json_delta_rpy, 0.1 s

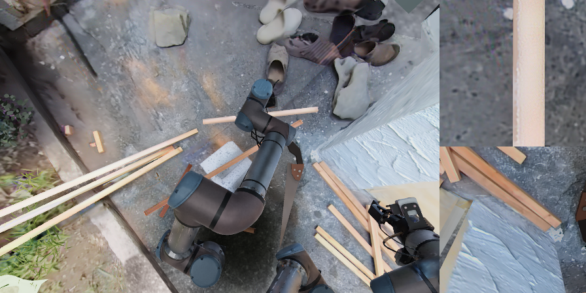R 371 -283 440, 49 -4 -87, 1 100 -4, 87. L 690 168 77, -1 0 -100, -94 -33 1, 23. Camera 276 230 1242, 19 5 -98, 23 -97 0

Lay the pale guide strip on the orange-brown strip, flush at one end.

{"left": {"position": {"x": -0.1, "y": 0.0, "z": 2.1}, "rotation": {"roll": 0.0, "pitch": -0.1, "yaw": 1.3}, "grip": 0.00}}
